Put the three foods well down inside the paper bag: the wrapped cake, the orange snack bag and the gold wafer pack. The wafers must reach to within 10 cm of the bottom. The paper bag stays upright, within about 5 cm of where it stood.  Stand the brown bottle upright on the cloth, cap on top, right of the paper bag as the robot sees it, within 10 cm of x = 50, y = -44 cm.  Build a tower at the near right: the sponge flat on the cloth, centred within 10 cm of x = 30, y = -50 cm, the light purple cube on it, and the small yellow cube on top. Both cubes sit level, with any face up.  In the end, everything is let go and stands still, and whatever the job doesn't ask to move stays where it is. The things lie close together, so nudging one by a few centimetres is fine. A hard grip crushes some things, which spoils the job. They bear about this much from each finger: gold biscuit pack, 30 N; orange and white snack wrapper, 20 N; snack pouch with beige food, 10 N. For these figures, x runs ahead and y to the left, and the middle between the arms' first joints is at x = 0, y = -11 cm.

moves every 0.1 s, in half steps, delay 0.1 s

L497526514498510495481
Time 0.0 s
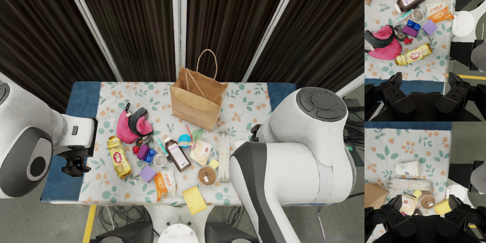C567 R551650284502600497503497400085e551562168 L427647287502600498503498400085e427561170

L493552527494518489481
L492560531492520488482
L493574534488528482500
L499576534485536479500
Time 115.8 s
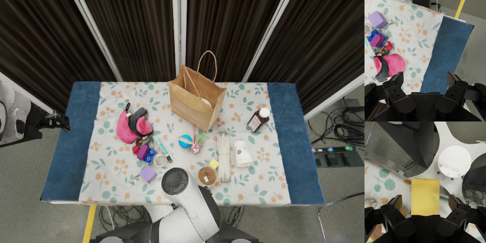C567 R508704252518597485410510457085e538555194 L396646304500600500403500475080e424555191

R506498500
R506498500
R506498500
R506498500
R506498502
R506498502
R506498502
R504498502
R503498503
R503498503
R506510500
R509524499
R510538497
R508550497
R502558494
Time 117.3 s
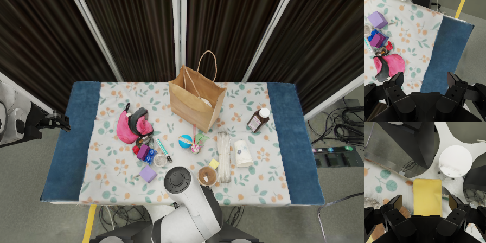C567 R510705253518597485410510458085e538555196 L396646304500600500403500475080e424555191

R497558492
R491554490
R489540491
R486534492
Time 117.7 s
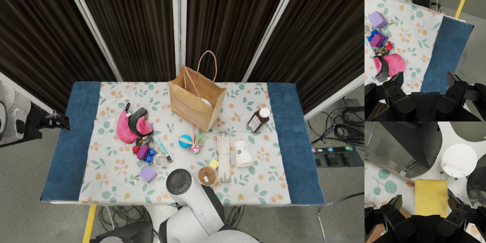C567 R511711253519597486410512458085e537555205 L396646304500600500403500475080e424555191

R485530494
R484530496
R483532495
R482530492500496504500
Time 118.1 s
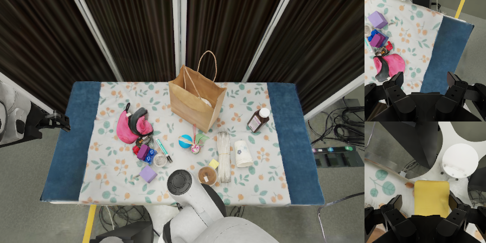C567 R512714253520597486410513458085e537555211 L396646304500600500403500475080e424555191

R480526492498496506500
R480520492498498506500
R479514493498498506500
R480512496500498506500
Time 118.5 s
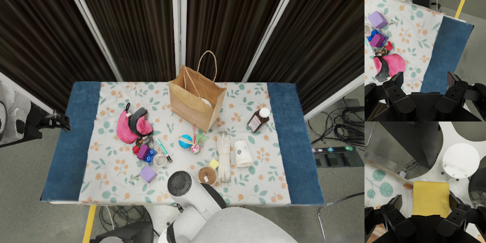C567 R512716252520597486410512458085e538556215 L396646304500600500403500475080e424555191

R479510498500496504500
R482510497500496504500
R483510495
R487508495
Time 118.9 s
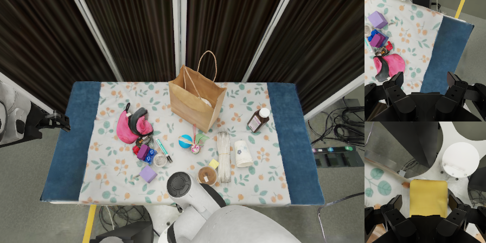C567 R511716252519597487411512457085e538556217 L396646304500600500403500475080e424555191

R493504497
hold
hold
R503498503
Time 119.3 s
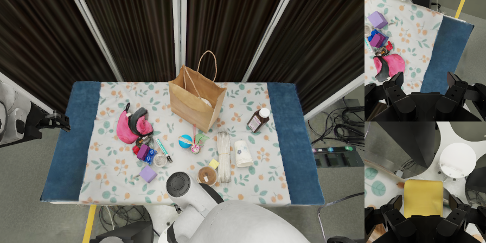C567 R509717251518597485410510457085e538557220 L396646304500600500403500475080e424555191

R504498502
R504498502
hold
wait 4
R504498502500500500460
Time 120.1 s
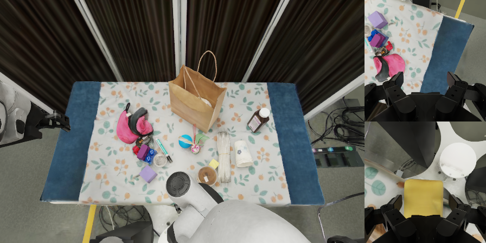C567 R509717252518597485411510456085e538557220 L396646304500600500403500475080e424555191

R504498502500500500460
R504498502500500500460
R504498502500500500460
R502498501500500500460
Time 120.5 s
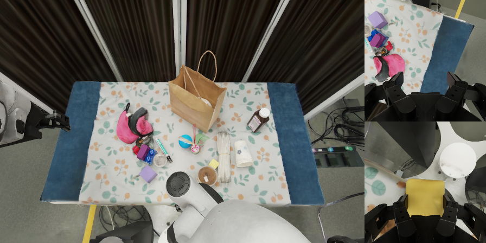C567 R509717252518597485411510456058e538557220 L396646304500600500403500475080e424555191

R502498501500500500460
R502498501500500500460
hold
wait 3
R500452494
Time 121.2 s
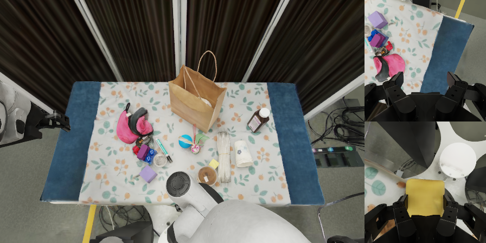C567 R509717252518597485411510456058e538556218 L396646304500600500403500475080e424555191

R500408485
R500366474503506497490e514504214
R498336469510510496490e546526168
R528338501517520496490
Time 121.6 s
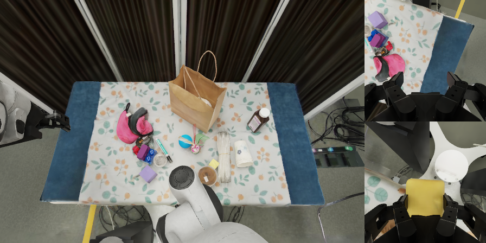C567 R509709248516596477408506461058e538556203 L396646304500600500403500475080e424555191

R563356530518528499490
R590402550513534501490
R596444550506534502490
R596474550499532502490
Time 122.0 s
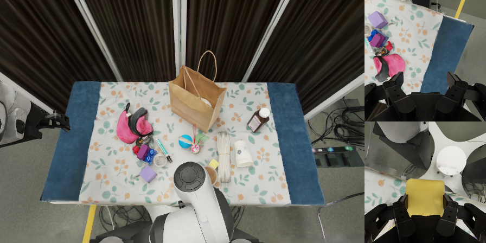C567 R515688252513598484404509474058e543562169 L396646304500600500403500475080e424555191

R572492534494522498490
R573498532493520497490
R575500533493520495490
R584500539493524495490
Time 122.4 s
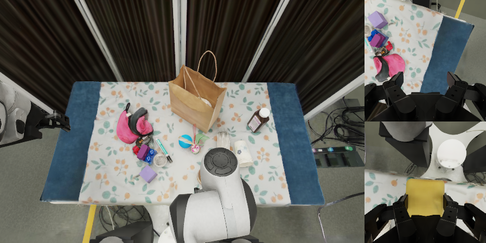C567 R526685259509598484401507488058e540563167 L396646304500600500403500475080e424555191

R566502529493518497490
R570508531492520499490
R572514534492520499490e484472580
R583520541492524499490e489466595
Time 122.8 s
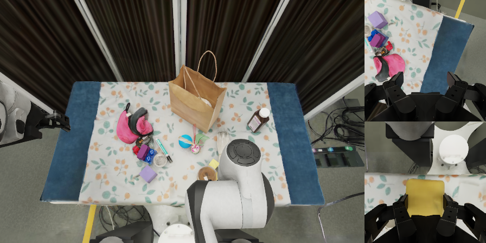C567 R537684263507598483400507500058e536562169 L396646304500600500403500475080e424555191

R566520534492518499490
R569526533492518499490
R571532532493520501490
R581536533493524501490
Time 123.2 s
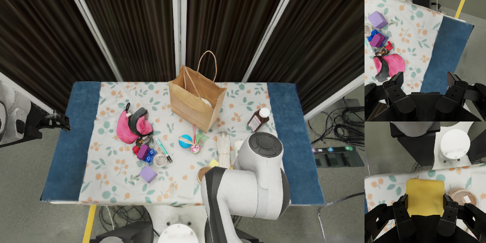C567 R547685267505598482401507511058e533561176 L396646304500600500403500475080e424555191

R565532527493518501490
R568536528491520501490
R572538530493520501490
R584540532493524501490
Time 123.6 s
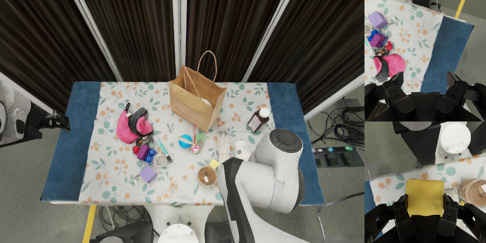C567 R558688269502598482403506522058e534558185 L396646304500600500403500475080e424555191

R567536526493520501490
R569542526492522503490
R572546530492524503490
R582552532493528501490
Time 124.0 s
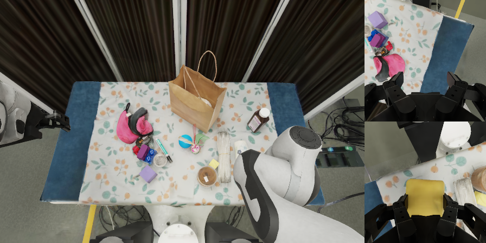C567 R568691272499598482405505532058e538555195 L396646304500600500403500475080e424555191

R565546527493522501490
R563560526493520501490
R561572525493518501490
R563580526493518501490
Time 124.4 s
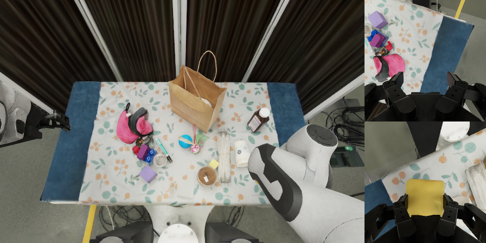C567 R578695275497598482409504542058e545554205 L396646304500600500403500475080e424555191

R550572521492516503490
R534576518492510503490
R522574515493506501490
R512572513494504500490
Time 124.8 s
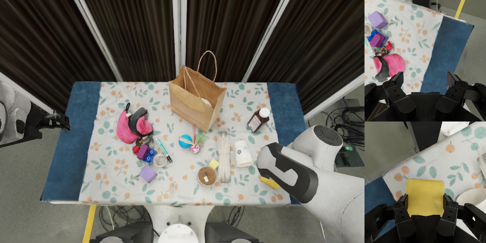C567 R585702277494598482412504547058e554555215 L396646304500600500403500475080e424555191

R509566510496504500490
R508560508
R510552506
R510548506
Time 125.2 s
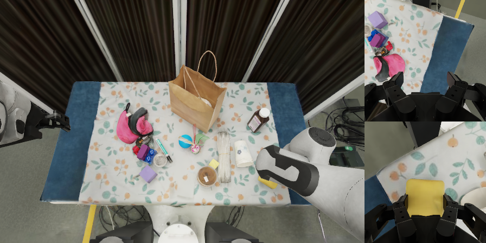C567 R585709277494598481412504548058e560556221 L396646304500600500403500475080e424555191

R510546506
R510546506
R508546506
R508540506
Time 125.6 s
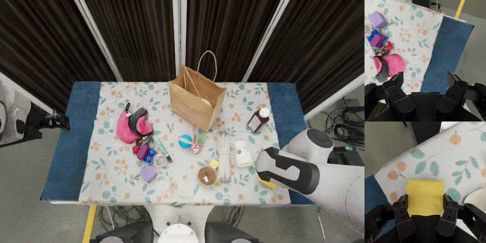C567 R586712277494598481413504548058e562557224 L396646304500600500403500475080e424555191

R506536507
R506530507
R506528507
R507526505
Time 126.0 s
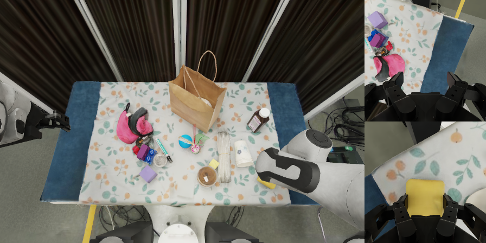C567 R586713277494598481413504548058e564558226 L396646304500600500403500475080e424555191

R507526505
R503526503
R499522502
R498516499
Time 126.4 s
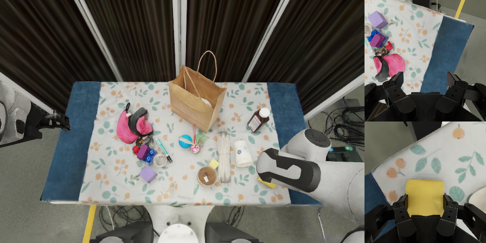C567 R587715278494598480413505549058e566559227 L396646304500600500403500475080e424555191

R498508499
hold
R498494499
R498492499
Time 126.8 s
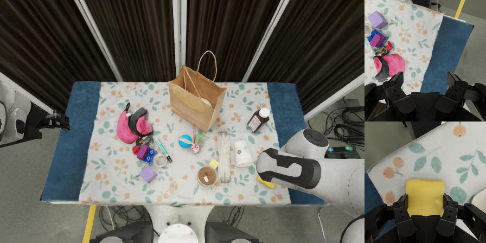C567 R587717278493598479413504549058e568560230 L396646304500600500403500475080e424555191

R498492499
R498492499
R498494499
R498494499
R498494499
R498494499
R498494499501500498528
R498494499501500498528
R499494497501500498528
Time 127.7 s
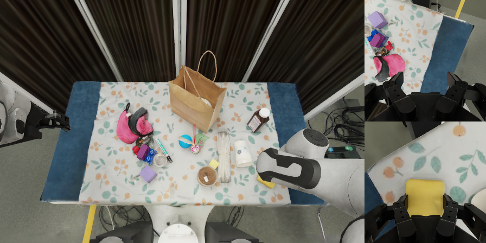C567 R587717278494598480413505549061e568560230 L396646304500600500403500475080e424555191

R500496496498500499521
R499498493498500499509
R499500493
R499500493
